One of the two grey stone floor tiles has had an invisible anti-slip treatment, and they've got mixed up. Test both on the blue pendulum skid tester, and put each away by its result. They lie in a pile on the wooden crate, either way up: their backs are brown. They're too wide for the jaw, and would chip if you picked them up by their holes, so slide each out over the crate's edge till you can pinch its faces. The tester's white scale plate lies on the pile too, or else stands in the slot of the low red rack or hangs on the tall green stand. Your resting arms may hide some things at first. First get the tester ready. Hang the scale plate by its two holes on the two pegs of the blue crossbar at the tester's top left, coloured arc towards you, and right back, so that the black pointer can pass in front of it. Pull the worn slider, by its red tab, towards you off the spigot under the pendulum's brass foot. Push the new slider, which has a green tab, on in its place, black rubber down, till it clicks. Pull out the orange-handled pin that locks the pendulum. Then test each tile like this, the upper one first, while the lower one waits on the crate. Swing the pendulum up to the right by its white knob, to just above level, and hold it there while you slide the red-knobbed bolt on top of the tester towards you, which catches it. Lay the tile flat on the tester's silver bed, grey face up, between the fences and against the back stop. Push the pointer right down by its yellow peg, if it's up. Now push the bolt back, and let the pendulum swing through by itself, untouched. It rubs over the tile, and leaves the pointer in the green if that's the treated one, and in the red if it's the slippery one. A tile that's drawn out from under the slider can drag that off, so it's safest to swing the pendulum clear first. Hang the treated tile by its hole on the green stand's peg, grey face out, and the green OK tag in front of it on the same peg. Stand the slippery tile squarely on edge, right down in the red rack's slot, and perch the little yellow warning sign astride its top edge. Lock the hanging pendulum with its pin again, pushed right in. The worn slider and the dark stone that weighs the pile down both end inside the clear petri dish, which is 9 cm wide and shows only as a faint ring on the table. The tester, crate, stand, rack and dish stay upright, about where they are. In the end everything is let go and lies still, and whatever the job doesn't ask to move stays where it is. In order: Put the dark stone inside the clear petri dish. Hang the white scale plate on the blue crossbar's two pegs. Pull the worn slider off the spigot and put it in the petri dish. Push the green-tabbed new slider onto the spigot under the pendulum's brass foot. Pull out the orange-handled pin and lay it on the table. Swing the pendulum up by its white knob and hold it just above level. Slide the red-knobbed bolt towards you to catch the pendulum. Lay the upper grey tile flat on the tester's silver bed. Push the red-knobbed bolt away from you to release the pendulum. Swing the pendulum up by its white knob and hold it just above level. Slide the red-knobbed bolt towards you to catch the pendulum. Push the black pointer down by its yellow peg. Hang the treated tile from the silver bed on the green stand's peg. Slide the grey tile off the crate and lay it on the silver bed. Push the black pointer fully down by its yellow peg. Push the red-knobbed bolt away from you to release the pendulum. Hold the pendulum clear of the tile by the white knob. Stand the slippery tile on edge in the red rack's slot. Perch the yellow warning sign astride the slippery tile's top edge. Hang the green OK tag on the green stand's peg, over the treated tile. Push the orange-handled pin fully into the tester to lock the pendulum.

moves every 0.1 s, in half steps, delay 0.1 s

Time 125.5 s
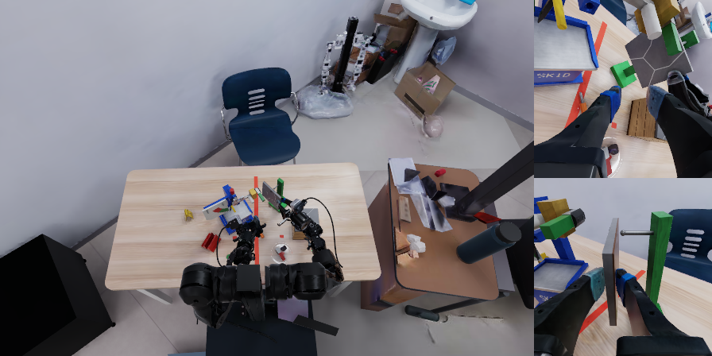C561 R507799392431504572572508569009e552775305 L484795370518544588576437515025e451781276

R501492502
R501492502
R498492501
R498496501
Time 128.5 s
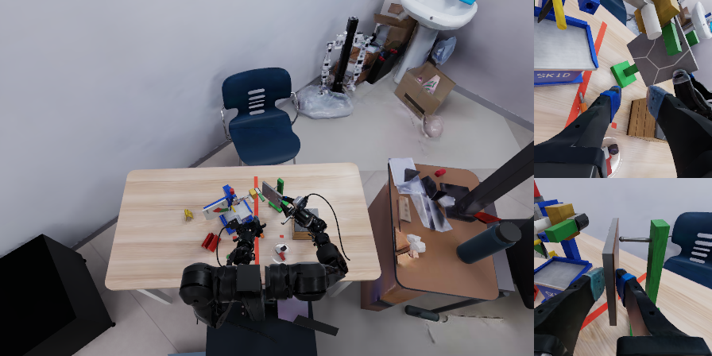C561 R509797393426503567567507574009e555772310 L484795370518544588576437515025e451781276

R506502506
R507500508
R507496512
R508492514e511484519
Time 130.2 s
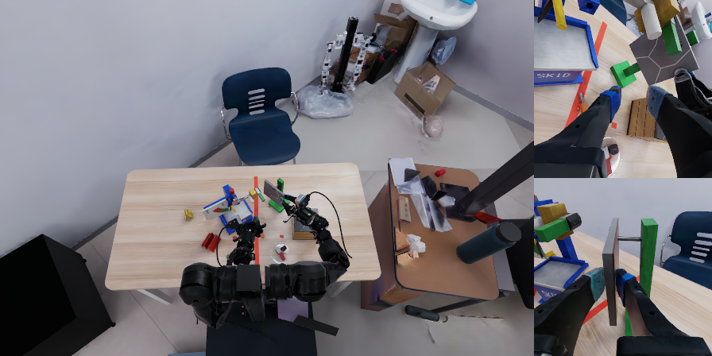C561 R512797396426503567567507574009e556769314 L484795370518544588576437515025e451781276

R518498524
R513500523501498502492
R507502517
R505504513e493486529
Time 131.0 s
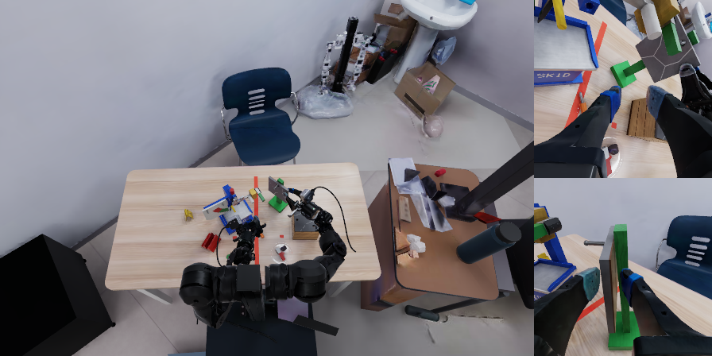C561 R516796401425501566566507574021e554766321 L484795370518544588576437515025e451781276

R498510497
R497510495
R498508497
R515504482
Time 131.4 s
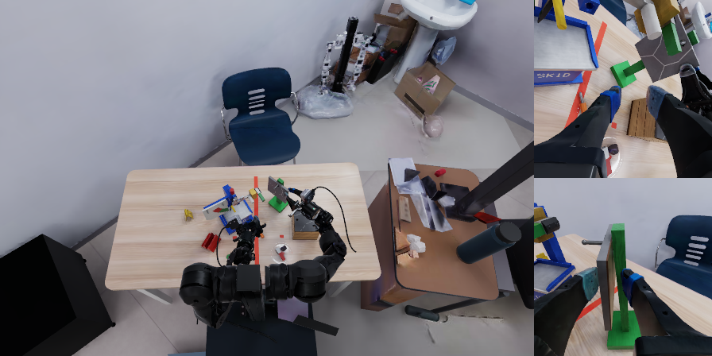C561 R517796401425501567566507574021e556766320 L484795370518544588576437515025e451781276

R533502468
R547508458494504497500
R553510455487508493500
R536514466477514488500
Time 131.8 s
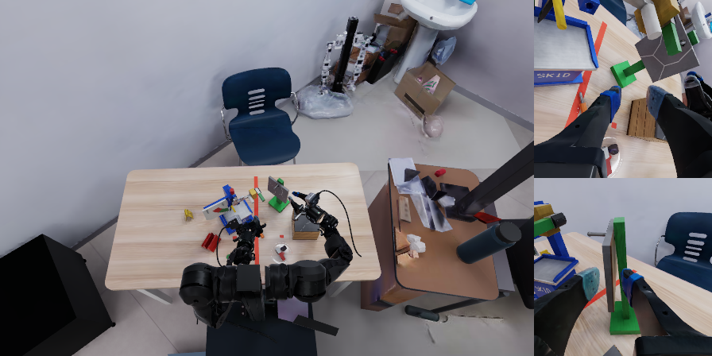C561 R525798395429508570570509571021e562763314 L484795370518544588576437515025e451781276

R525520479467520482500e552466457
R514516483464522481508e544462468
R513520482463520479508
R512520480462522482506
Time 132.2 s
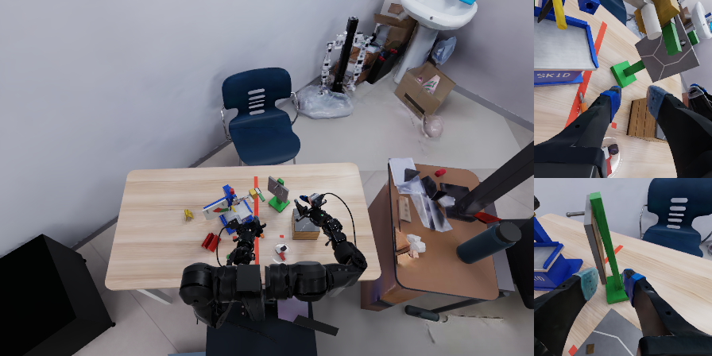C561 R529801393442531576581515556028e569759308 L484795370518544588576437515025e451781276

R515518482462524482500
R517516486464522481505
R518514488464522481500
R519512489464524481505
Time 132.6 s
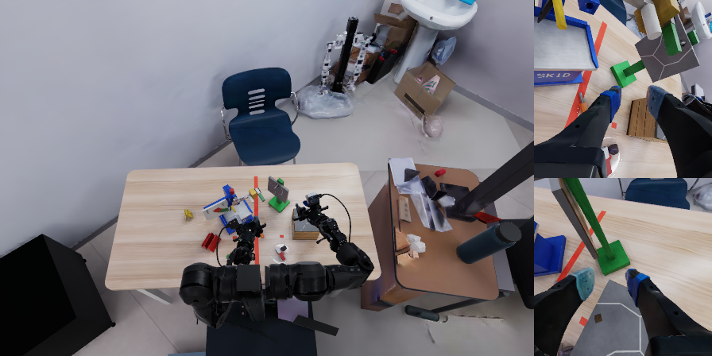C561 R533806389462559571592516536033e572755306 L484795370518544588576437515025e451781276

R519506494467524482500
R519508494467524482500
R517508493467524482500
R511512491465524483500
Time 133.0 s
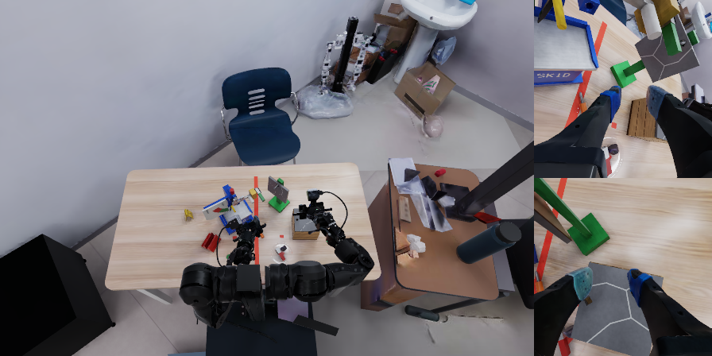C561 R539809387486581556599508512035e571755311 L484795370518544588576437515025e451781276

R512512493465524483500e474516540
R512520498473520485500e471518534
R511532499478516489500
R507532501489508492500
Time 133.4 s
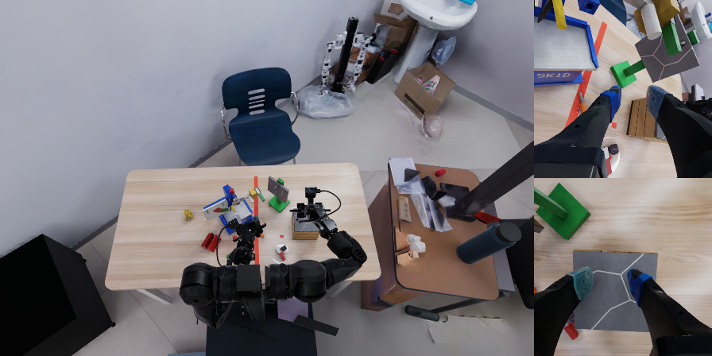C561 R542813386500590543600500500035e567757315 L484795370518544588576437515025e451781276

R503532501
R500526500
R501524497
R500518496
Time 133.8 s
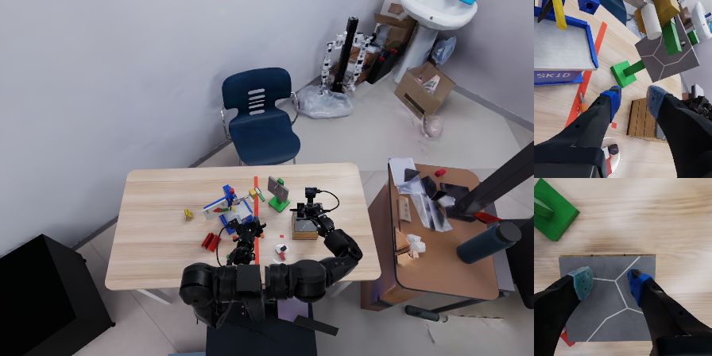C561 R542817386502591542600499498035e565758317 L484795370518544588576437515025e451781276

R500510496
R498506497
R498504497
R498504497
R498504497
R499504498
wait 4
R498494505
R498484513
R500484532
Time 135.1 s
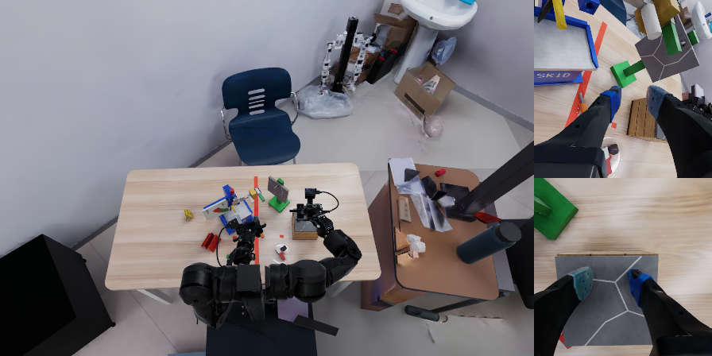C561 R542818386502592540600499498035e564759318 L484795370518544588576437515025e451781276

R500486550
R501492552
R503500542
R504508523
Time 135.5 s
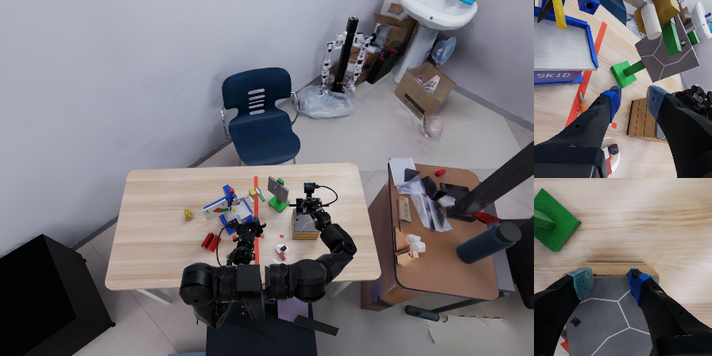C561 R541819394501592540600499499035e560759323 L484795370518544588576437515025e451781276

R503512514
R504506507
R502500503
R503494494
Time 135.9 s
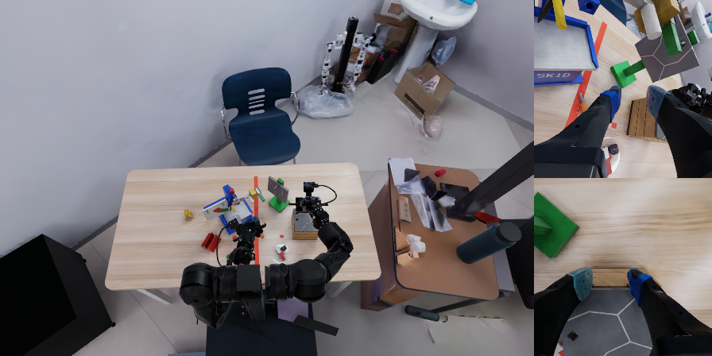C561 R541820395502592540600499498035e559760323 L484795370518544588576437515025e451781276

R503494480
R502496471
R508498468
R506502462
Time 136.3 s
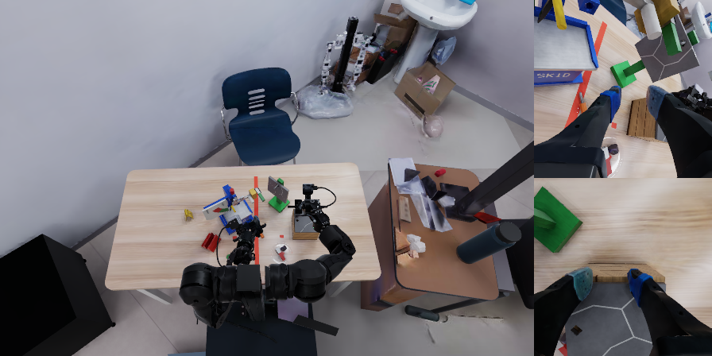C561 R540819391501591542600499500035e561760321 L484795370518544588576437515025e451781276

R504506459
R505508456
R503508452494502501500e513508465
R504510461492502502500e507508476
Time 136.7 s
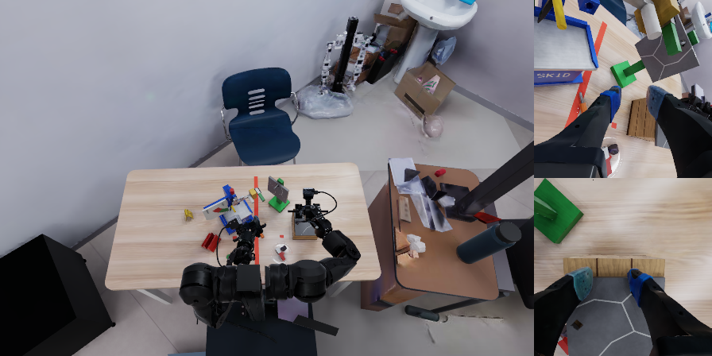C561 R540818386501589545600499500035e564760316 L484795370518544588576437515025e451781276

R503512473492502502500
R504492486491502500500
R506472494491502500500
R503460494501494493500
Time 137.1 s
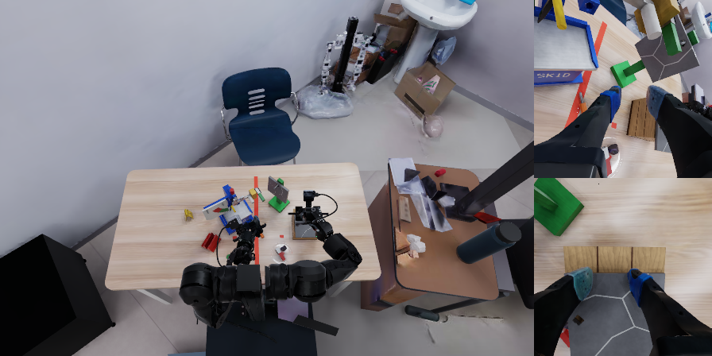C561 R540818382500592540600500499035e566760314 L484795370518544588576437515025e451781276

R503450498516484487500
R503458480524474482500
R509466463528468475500
R510480440524468473500
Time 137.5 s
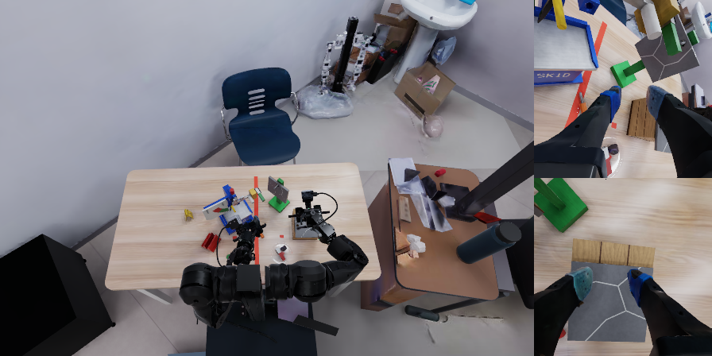C561 R541810380504585553598486514035e571755309 L484795370518544588576437515025e451781276

R511480437525468475500e535466435
R516482434527470474500e532460434
R518486433527472474500
R519490435528472473500
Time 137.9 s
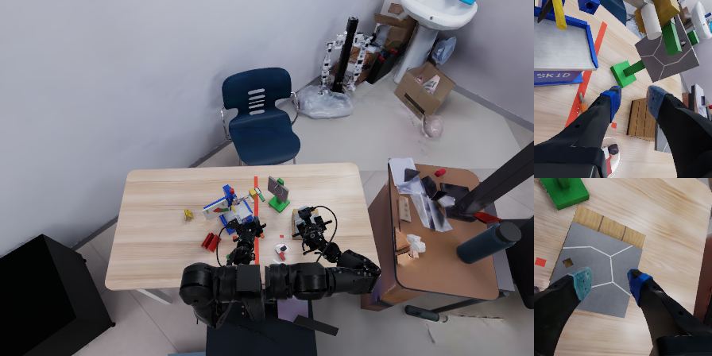C561 R544806368506571570588464529035e577748298 L484795370518544588576437515025e451781276

R517494436527472471500
R518500437525474470500
R516502443526474472500
R516506450527476471500
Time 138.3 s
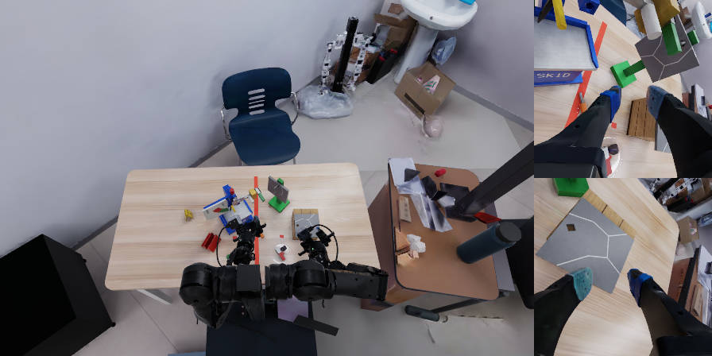C561 R546805357502554584572441537035e579743290 L484795370518544588576437515025e451781276

R520510454528480468500
R520518454528480468500
R518520462528480468500
R512518477530482467500
